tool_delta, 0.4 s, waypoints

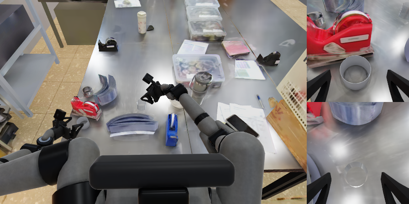R -30 726 676, -72 62 32, 40 -1 92, 70. L -380 770 517, 45 41 80, 87 -1 -49, 77. Camera 851, 2 76 65, 100 -2 0

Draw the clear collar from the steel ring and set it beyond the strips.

done
